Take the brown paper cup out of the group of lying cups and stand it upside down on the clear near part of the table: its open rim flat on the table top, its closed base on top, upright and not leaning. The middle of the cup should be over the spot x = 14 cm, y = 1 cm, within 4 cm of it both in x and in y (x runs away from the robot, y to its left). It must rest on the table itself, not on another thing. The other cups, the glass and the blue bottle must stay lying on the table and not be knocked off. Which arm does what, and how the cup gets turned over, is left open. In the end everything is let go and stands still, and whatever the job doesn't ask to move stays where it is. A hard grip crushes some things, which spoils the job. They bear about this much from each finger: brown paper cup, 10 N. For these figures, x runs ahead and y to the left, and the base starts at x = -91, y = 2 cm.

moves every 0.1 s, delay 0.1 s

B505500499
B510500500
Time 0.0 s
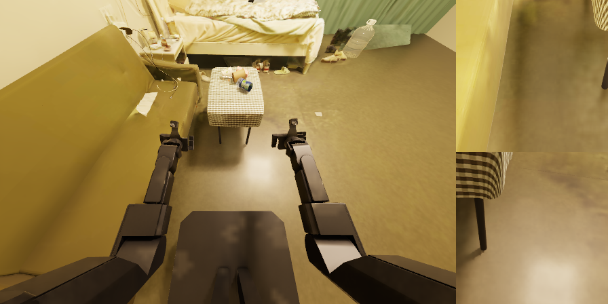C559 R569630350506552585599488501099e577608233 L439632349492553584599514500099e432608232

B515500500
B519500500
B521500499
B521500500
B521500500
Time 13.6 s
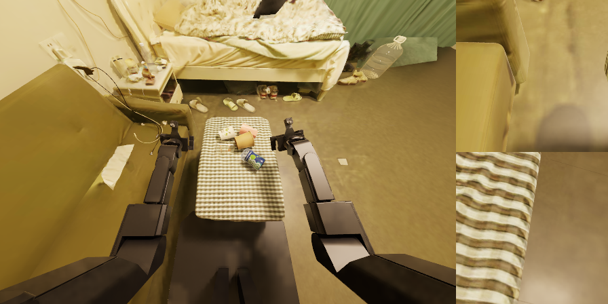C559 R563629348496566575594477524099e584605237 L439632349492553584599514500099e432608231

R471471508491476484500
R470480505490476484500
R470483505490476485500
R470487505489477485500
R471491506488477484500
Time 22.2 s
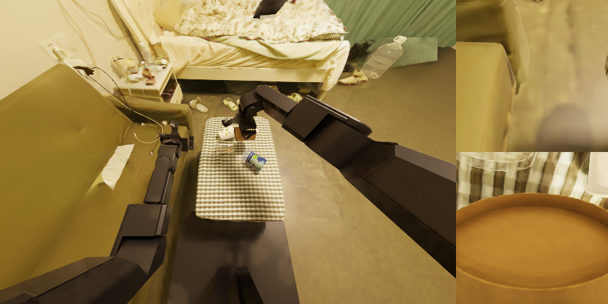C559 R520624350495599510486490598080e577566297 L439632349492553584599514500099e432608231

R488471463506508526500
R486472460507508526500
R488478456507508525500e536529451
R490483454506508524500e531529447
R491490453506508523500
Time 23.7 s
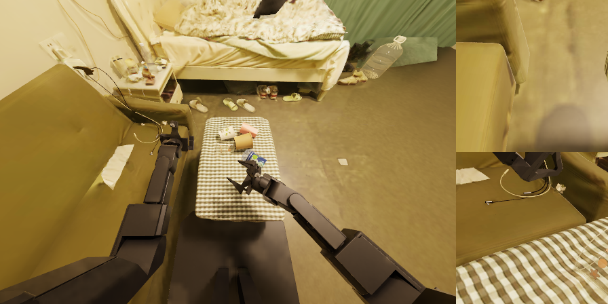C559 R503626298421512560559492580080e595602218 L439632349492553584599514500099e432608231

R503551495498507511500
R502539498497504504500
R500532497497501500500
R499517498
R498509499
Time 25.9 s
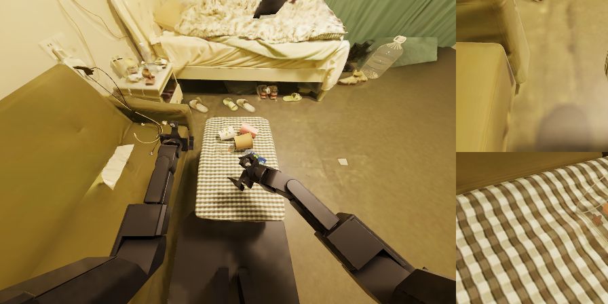C559 R505629308428554544543485589098e596600235 L439632349492553584599514500099e432608231

R510477533497489476500
R511479536497489476500
R511487537496490475500
R510493539495490475500
R505496538494490476500
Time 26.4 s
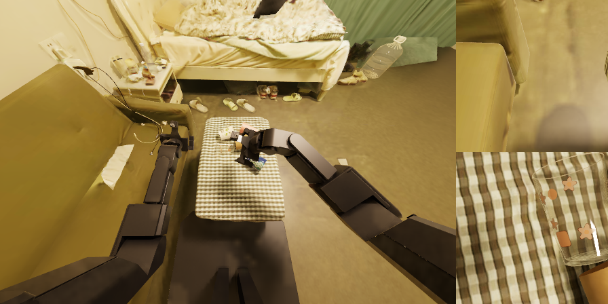C559 R510620324453584526516479597098e593589266 L439632349492553584599514500099e432608231

R507499539494491475500
R509504538493491475500
R510508538493491475500
R511516536492492474500e467450552
R512521534492492474500e459448548
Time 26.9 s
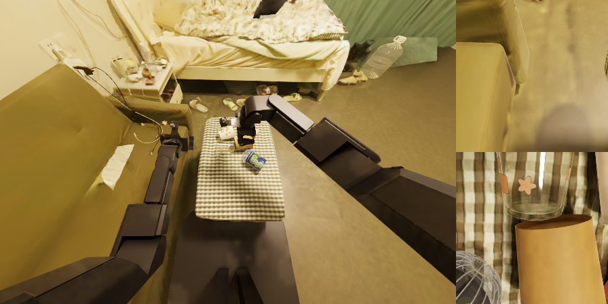C559 R512620342490599511491488599098e579572292 L439632349492553584599514500099e432608231

R516525525493492475500
R513528515494495479500
R510528504495498488500
R508526498497501495500e487495504
R508515498e499497502
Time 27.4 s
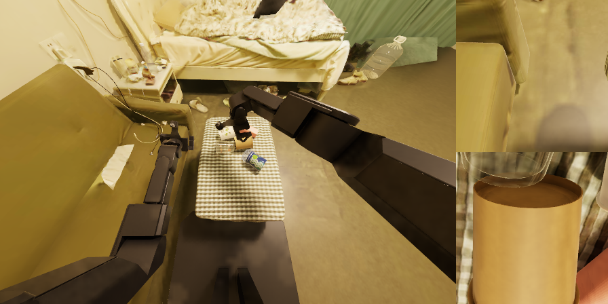C559 R515631349516599505479499598098e564559305 L439632349492553584599514500099e432608231

R509506499
R505499502
R504499502
R504500501
R505500501
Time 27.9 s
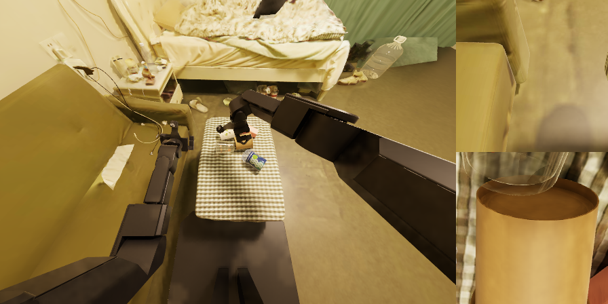C559 R516632349518598505478499598098e563558305 L439632349492553584599514500099e432608231

R503500500
R503500500
R503500500
R503500501
R502500500
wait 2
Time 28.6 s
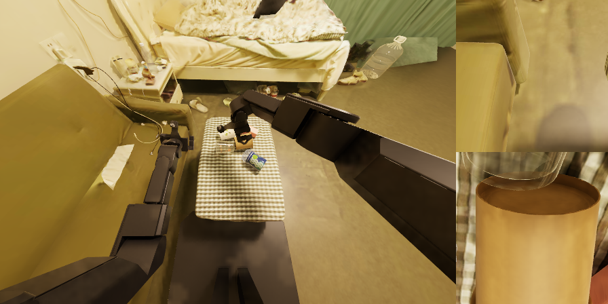C559 R517632349518598504479500598098e563558305 L439632349492553584599514500099e432608231

hold
hold
hold
R501504500499501500488
R501506500499501500488
R501506501500501500493
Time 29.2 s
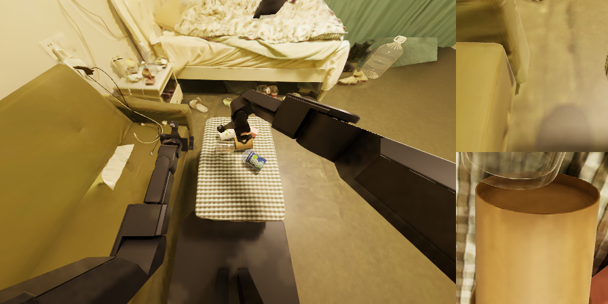C559 R517633349517598503480500598086e564558305 L439632349492553584599514500099e432608231

R500507501
R500508500
R501508500
R500508499500501499500
R499509499
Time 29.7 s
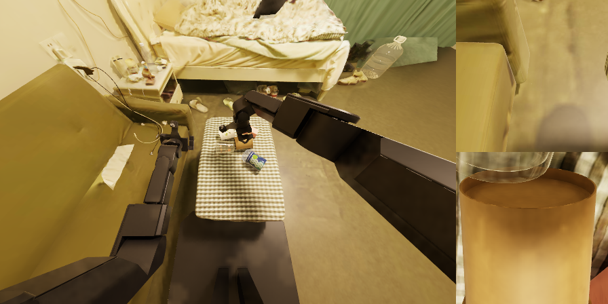C559 R519635351516599504482499598086e563558305 L439632349492553584599514500099e432608231

R497508499
R497508499
R495508498500499499500
R494507497
R495508497
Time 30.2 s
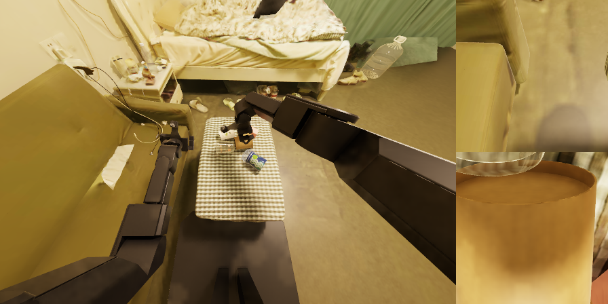C559 R520637352516599504483499599086e562558305 L439632349492553584599514500099e432608231

R494509497499500499500
R494508497
R494509497
R495510497
R495509497
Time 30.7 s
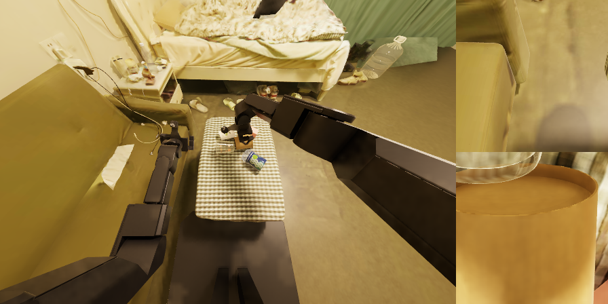C559 R521640352516599503485499599086e561558305 L439632349492553584599514500099e432608231

R494509496
R495510496
R495509496
R500500500500500500500
R500500500
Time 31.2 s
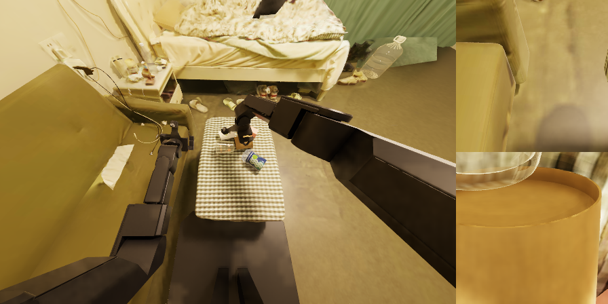C559 R521642352516599503484499599087e559558305 L439632349492553584599514500099e432608231

hold
hold
R497502497
R495502495500498499500
R495502495
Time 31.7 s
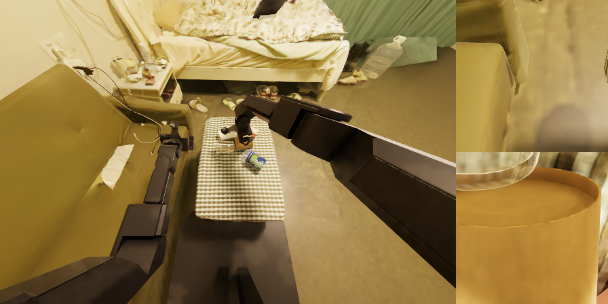C559 R520641352517599504484499599087e559558305 L439632349492553584599514500099e432608231

R494504492
R494505490499498499500
R495506491
R497507494
R498507496
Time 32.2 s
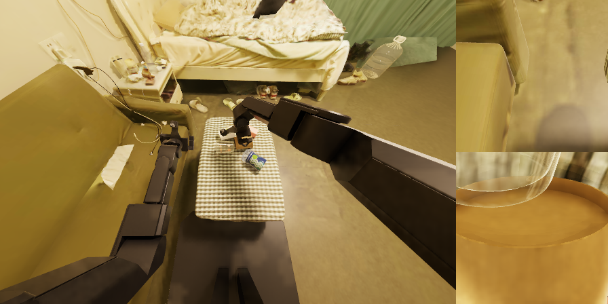C559 R519642351517598504483499598087e559559305 L439632349492553584599514500099e432608231

R499508496
R500510496
R500511496
R499511495
R496510495
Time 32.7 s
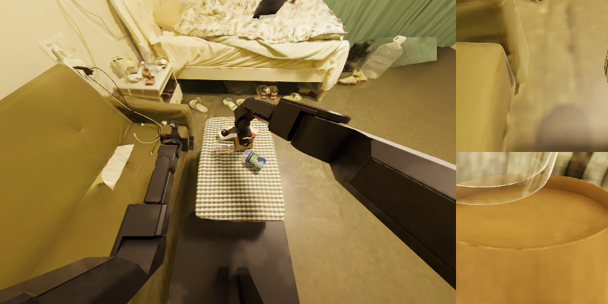C559 R521644351517598504483499599087e559559305 L439632349492553584599514500099e432608231

R495511495
R495511495
R495510495
R495507495
R494505495
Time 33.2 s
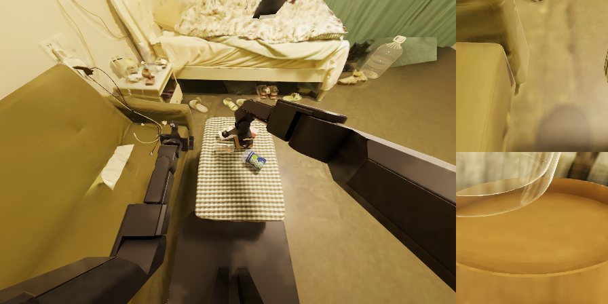C559 R521647351517598504483499599087e557559305 L439632349492553584599514500099e432608231

R493504495
R493504495
R493504495
R494504496
R498502498
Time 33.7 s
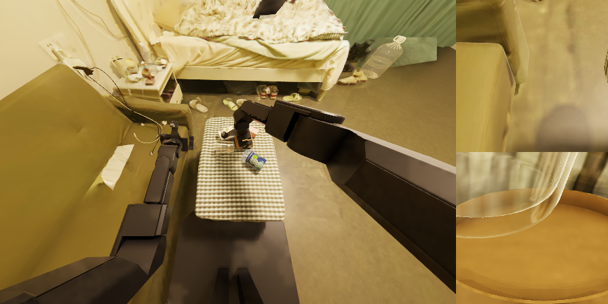C559 R520648350517598504482500598087e556559305 L439632349492553584599514500099e432608231

hold
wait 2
R500500500500500500491
R500500500500500500491
R500500500500500500495
hold
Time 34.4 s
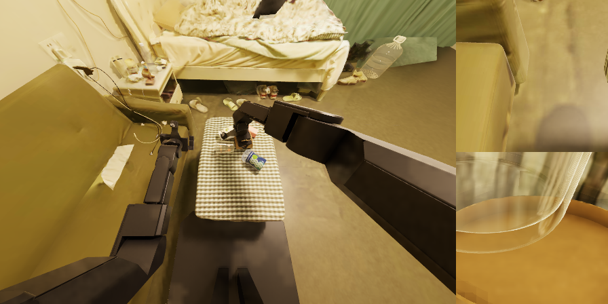C559 R520648350517598504482500598080e555560305 L439632349492553584599514500099e432608231

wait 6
R501497500
R501493500
R500486500
R501479501
R504472503
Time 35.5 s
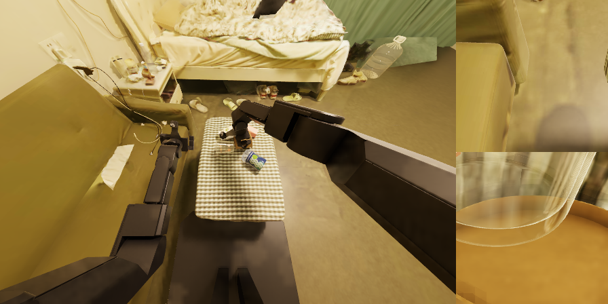C559 R519644349519598503482500598080e557560305 L439632349492553584599514500099e432608231

R504466504
R501475505
R500488505502500502500
R503494505
R503494505
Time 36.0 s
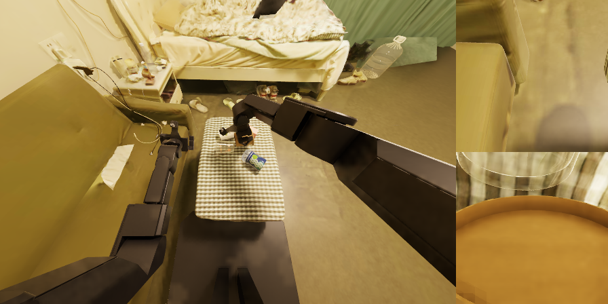C559 R519638348518598502482501598080e563560304 L439632349492553584599514500099e432608231

R503495505
R503495505
R504495504
R503496504
R501497503
R499498502
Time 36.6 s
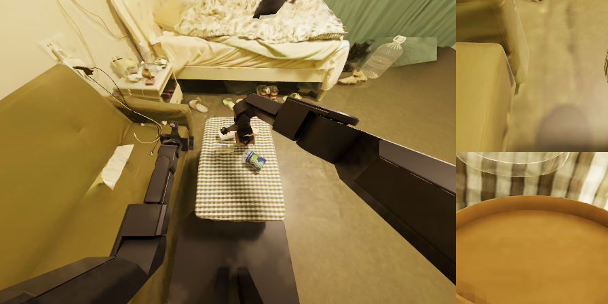C559 R520636349518598503482500598080e565559304 L439632349492553584599514500099e432608231

hold
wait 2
R499491499501501504500
R499483498502502507500
R498475492503504514500
R497473486504506518500
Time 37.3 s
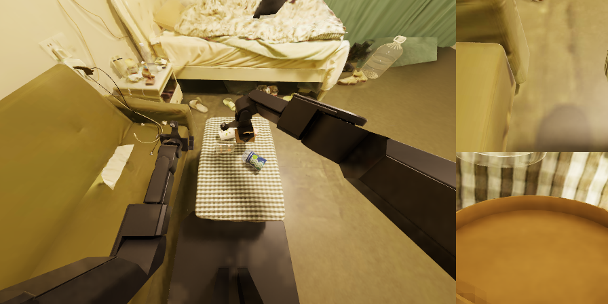C559 R520629351509599506488495599080e572560302 L439632349492553584599514500099e432608231

R492473474506506522500
R488475464506506525500
R484478456506505526500e548522464
R484479455506506525500e542522461
R485483452506505524500
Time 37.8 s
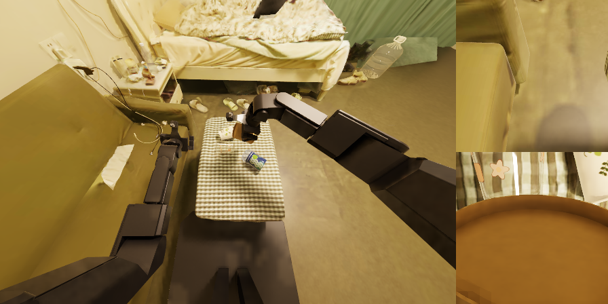C559 R516616339472594520509482598080e594570287 L439632349492553584599514500099e432608231

R483489449506506525500
R485496446505506524500
R486497447505506524500
R487503449505507524500
R488508449505507524500
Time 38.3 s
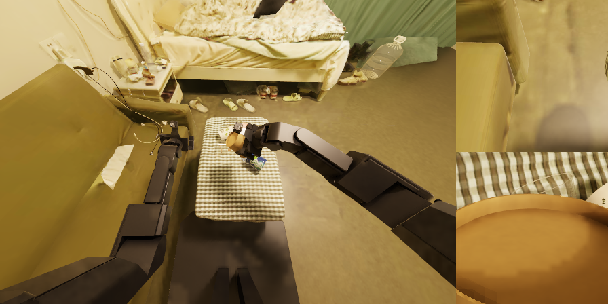C559 R508612319439569539533477592080e605583262 L439632349492553584599514500099e432608231

R489518450504507524500
R490523453503508523500
R493533461502509523500
R493538466502508523500
R496550477501509521500
